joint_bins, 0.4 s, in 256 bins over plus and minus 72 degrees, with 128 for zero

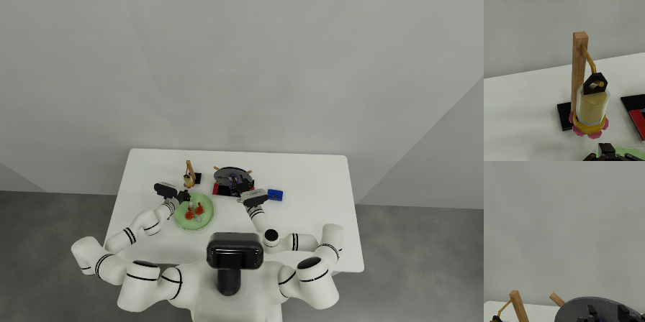R joints 31 101 -153 -114 144 -65 -85, 428 -21 252, 89 36 -29, 31 -93 -21, 29. L joints -19 -77 136 101 -14 -35 -56, 427 224 120, 67 -22 -70, -31 -95 0, 0. Camera -86 -41 1330, 49 0 -87, -2 -100 -1

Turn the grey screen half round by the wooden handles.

101 122 147 140 116 171 183 126 128 128 128 128 128 128 128 0
